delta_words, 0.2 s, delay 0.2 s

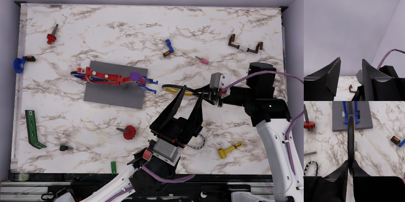R 155 677 87, -91 36 20, 22 1 98, 10. L 92 462 51, 21 -51 84, 85 -33 -41, 34. Camera 853, 1 100 8, 100 -1 0

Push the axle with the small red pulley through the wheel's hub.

R left 10 down 3 away 6 tipaway 2 ccw 3 tipleft 2 close 10 L left 36 up 14 away 51 tipaway 2 ccw 4 tipleft 8 close 1
